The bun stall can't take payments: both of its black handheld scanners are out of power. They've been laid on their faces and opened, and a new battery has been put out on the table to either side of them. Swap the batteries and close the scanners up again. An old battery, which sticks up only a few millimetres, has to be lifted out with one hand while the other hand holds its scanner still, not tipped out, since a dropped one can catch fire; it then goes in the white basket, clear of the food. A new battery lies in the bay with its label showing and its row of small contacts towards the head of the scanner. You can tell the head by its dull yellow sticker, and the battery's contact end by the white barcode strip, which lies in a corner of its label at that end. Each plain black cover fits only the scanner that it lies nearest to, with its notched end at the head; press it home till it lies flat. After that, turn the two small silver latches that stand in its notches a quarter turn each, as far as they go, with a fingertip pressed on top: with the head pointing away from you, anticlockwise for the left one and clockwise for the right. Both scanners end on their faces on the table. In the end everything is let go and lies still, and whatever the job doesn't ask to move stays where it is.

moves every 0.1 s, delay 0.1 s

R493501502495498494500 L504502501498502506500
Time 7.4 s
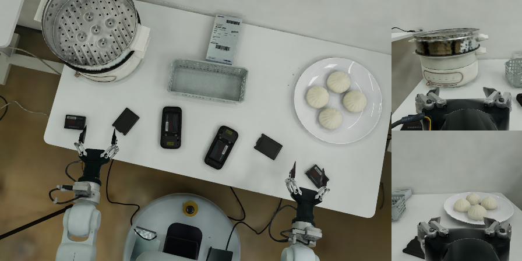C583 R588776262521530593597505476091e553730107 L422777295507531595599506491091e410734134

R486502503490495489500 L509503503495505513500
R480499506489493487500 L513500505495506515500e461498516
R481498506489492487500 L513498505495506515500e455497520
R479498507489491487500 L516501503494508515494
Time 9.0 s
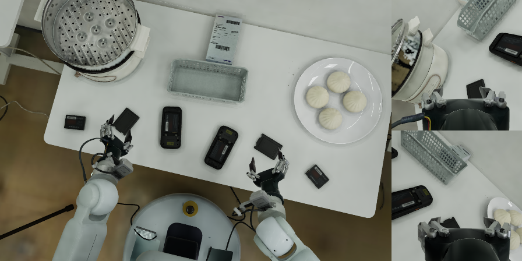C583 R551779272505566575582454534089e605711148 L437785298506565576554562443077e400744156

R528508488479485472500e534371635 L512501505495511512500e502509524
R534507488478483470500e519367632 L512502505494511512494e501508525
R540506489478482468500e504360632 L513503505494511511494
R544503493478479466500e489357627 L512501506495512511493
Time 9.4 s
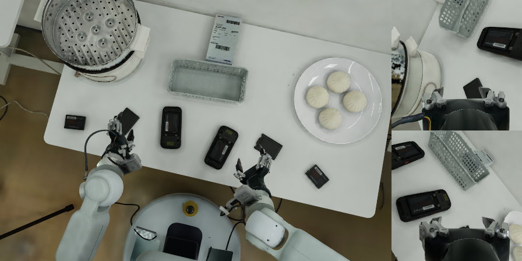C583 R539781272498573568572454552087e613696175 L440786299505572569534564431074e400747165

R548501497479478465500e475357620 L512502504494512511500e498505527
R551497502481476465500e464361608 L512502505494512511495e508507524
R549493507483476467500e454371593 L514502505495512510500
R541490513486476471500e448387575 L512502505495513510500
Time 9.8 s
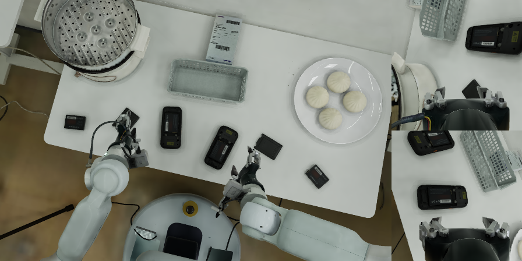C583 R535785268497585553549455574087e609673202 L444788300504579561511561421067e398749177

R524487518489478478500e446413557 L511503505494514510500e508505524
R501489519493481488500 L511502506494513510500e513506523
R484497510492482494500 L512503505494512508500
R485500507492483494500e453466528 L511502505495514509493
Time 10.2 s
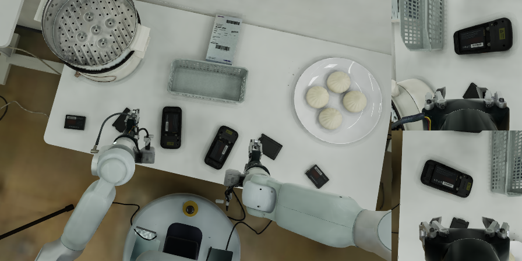C583 R540783271505592539515461591087e591644223 L448789301504585553487553416066e399750187

R484500508493483495500e447466528 L510503504494514509493
R486500507492482495500 L511503504494514508494
R486500508492481495500 L511502506494514508500
R485500509493482496500 L511503505494514508500e493490536
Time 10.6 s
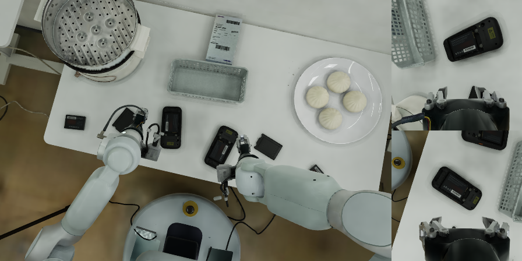C583 R533784272501596528490473596087e575634232 L452790302503589545464543417059e397748199

R484501508493482498500 L511502505494515507500e478479546
R479503506498482496500 L509502505494515508500
R476504505504482494500e487510511 L508502506494515508500
R468507498505481494500e490515511 L510503506494515507500
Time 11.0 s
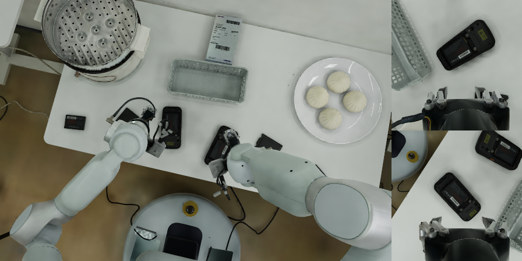C583 R527784276501597523464479591087e564631237 L457791303503593536443531424059e390740216

R465508495504482496500 L508503506494515507500
R465508496504481495500 L509502505494516507500e495473538
R466508497505481494500e478514513 L508502506495516506500
R466508496505481493500e482518512 L508502507495515505500
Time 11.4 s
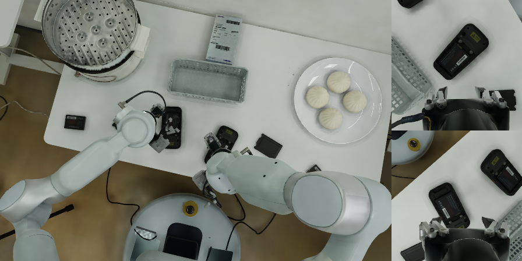C583 R515787276501595531440476576087e556636242 L461793304502596526425519436059e387730232

R465509494504482494500 L510504505494515505500e505480529
R465508495504482494500 L510503505494515505500e506478530
R467508497504482493500e491527510 L508502507494516505500
R466508498504482492500e502536509 L508502506494516504500
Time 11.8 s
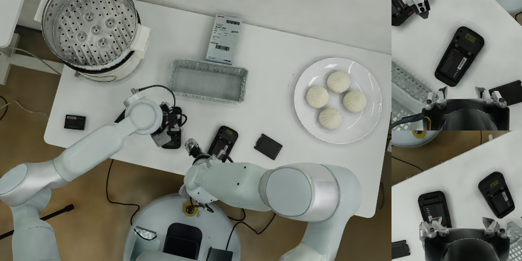C583 R503789275502592538420478556087e549642246 L465794306501599517412508454059e389723242

R465508497504484493500 L510503505493515503500e510481523
R465508497504484493500 L509504505493515503500e509478524
R465509496504483493500e503546505 L507502508495515503500
R477507496502491497500e508536502 L504501504497509501500
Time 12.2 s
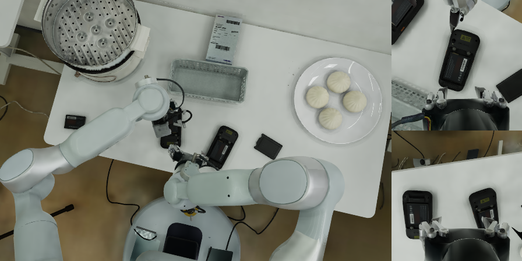C583 R491791276503589546406487532087e548656249 L469795307500600507403501475059e394716250

R481507494501493497500 L505502503497508501500e505483515
R482505499502491495500 L506502502496510501500e506478518
R477505497502490495500e499533500 L503501506497509502500
R486504497501495498500e506528498 L501501504498505501500
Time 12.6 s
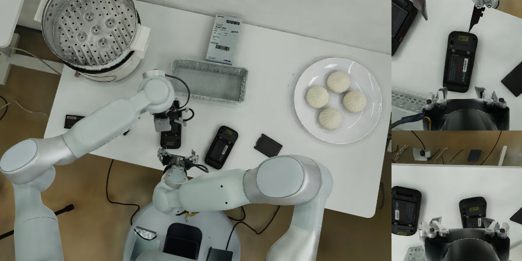C583 R483793276503587550402492519087e549667250 L471796308499600502401500489059e396710256

R489505496500496498500 L503501501498504500500e504484511
R491504499501495497500 L503501501498505500500e503479513
R488502499501495497500e500518498 L500500504499505502500
R490503498500496498500e502520497 L500501503498504501500
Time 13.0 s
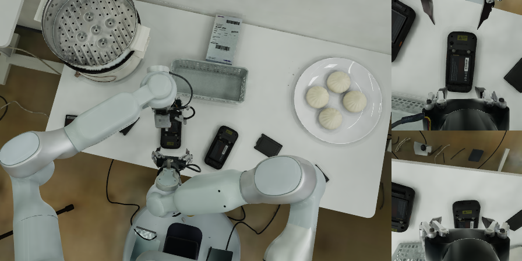C583 R479794276503585552401497511087e549675249 L473796308499600499400499496059e398705260

R491503498500497499500 L503501501498504500500e505484510
R493503499501497498500 L502501502498504500500e504479511
R492502499501496497500e501518497 L499499504499504502500
R493502498500497499500e505520495 L499500503
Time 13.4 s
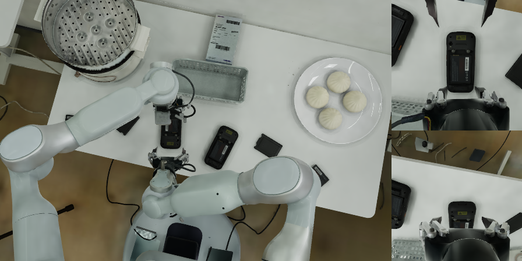C583 R476795276503585553400500506087e549680249 L474797309499600496400499502059e400700263

R497502498
Le500490504
Le500490504
L498499502
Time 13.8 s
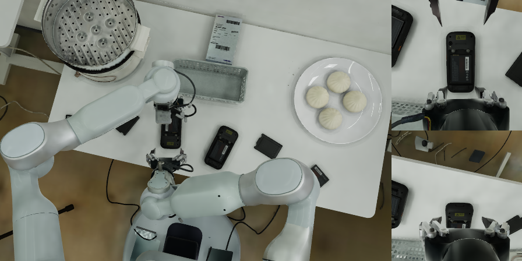C583 R475795275502585553400500504087e550685248 L474797309498600496400499503059e401698264

hold
hold
hold
hold
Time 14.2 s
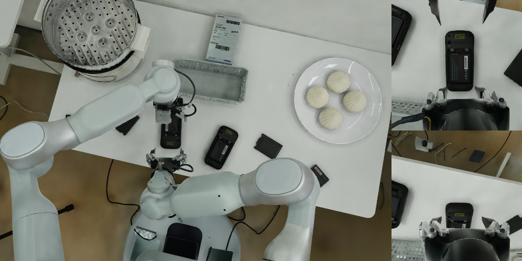C583 R475795275502585553400500504087e550685248 L474797309498600496400498503059e401697264

hold
hold
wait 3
R502507506 L500504492
R503513511 L500506487
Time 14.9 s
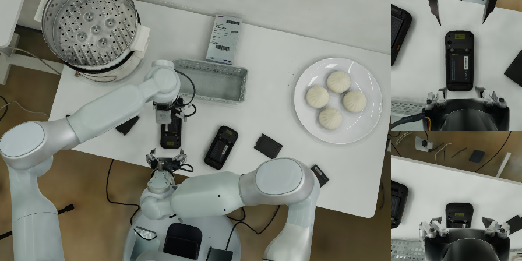C583 R475796275502585553400500504087e550686247 L474797309498600496400498503059e401697265

R505513510e510523492 L500507486
R504512506e511528490 L501507487e497489503
R502514502 L501507487e497486504
R501513502 L498504490
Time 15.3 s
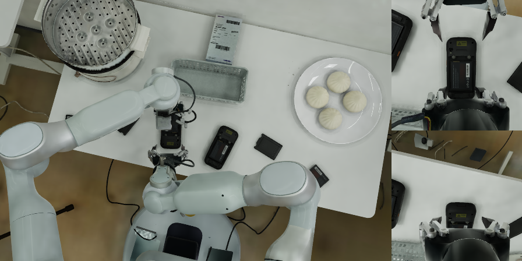C583 R476800279502585553400500504087e553692245 L474799304499600496400499502059e399696264

R500509503e504518493 L499503491
R500508502e506520491 L500503492
R501508500 L501504491e498494501
R501507501 L500505491e499493502
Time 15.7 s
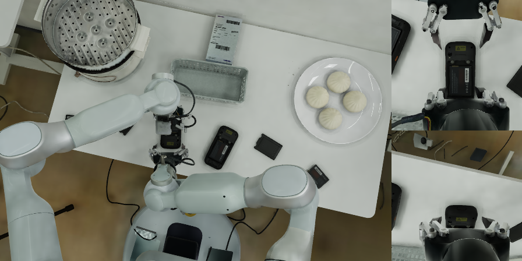C583 R476804280502585553400500504087e555698242 L474800301498600496400498502059e399694265

R500505502 L499503493
R500503501500500499491e503512494 L500501495
R499502500500499499491e503511494 L501501497
R499502498500500501482 L501501498
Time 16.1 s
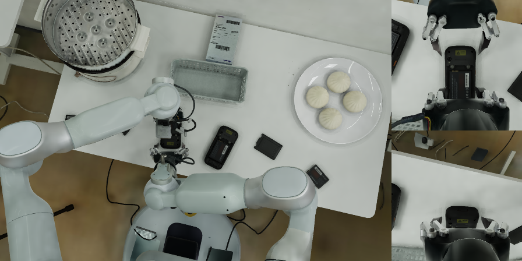C583 R476805280503585553400501503082e555700241 L474801299498600496400498503059e398693265

R500501500500500501482
R500500500500501500482
R500500500500501500482
R499500500500500500491
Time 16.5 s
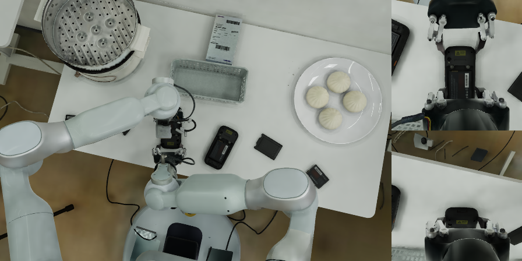C583 R476805280503585553400501504070e556702240 L474801299498600496400498503059e398693265

R499500500500500500491
R499500500500500500491
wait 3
L500503500
L500506500
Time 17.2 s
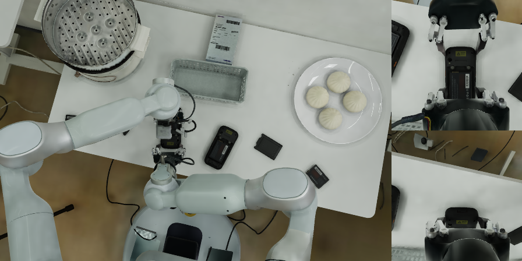C583 R476805280503585553400501504070e555702241 L474802299498600496400498503059e399693265

L500508500
L499505501
L499505501
L499506501
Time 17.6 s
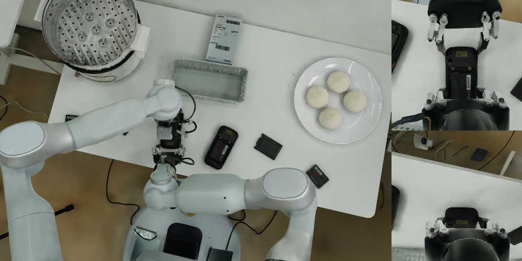C583 R476805280503585553400501504070e555702241 L474804299498600496400498503059e399694265

L499505500e501496502
L499502501e500495502
hold
L499501501500500499491
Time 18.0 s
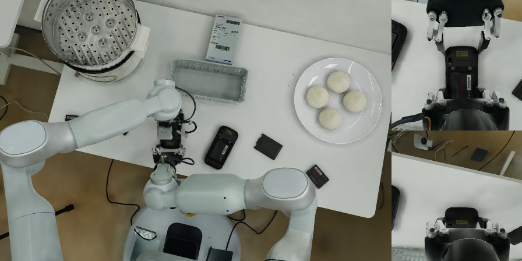C583 R476805280503585553400501504070e555702241 L474805299498600496400498503059e400693265

L499501501500500499491
L499501501500500500482
L500502500500500500482
L501502499500500500482
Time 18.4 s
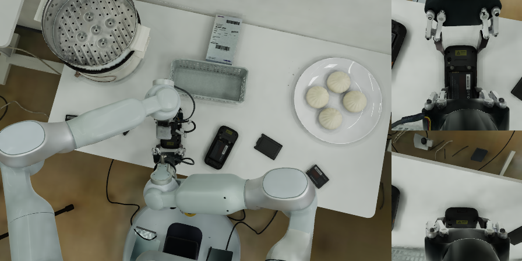C583 R476805280503585553400501504070e555702241 L474805299498600496400499503049e399693265

L500502499500499500491
L500502499500500500491
L499502499499500500491
L499502499
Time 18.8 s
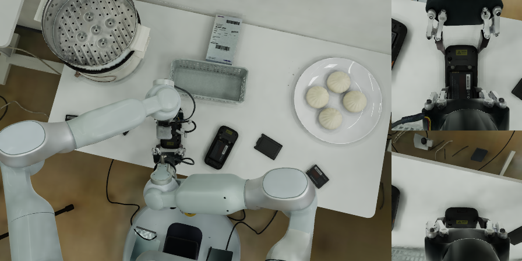C583 R476805280503585553400501504070e555702241 L474805299499600496400499503049e399693265

L499502499
L499502499
L499502499
L499502499
L499502499
L499502499
L499502499
L499502499
L499502499
L499502499
L499502499
L499497499
L499492499
L499481499
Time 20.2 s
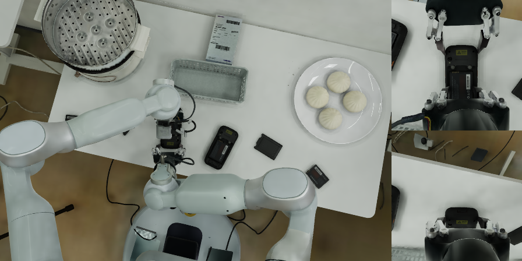C583 R476805280503585553400501504070e555702240 L474805299499600496400499503049e399693265

Re506510493 L500472501
R502500501500500500515e507512492 L502464503502500499490
R501501500500501501515 L503460505504500499490
R501500501500500500513 L503459505504501499490e493474503
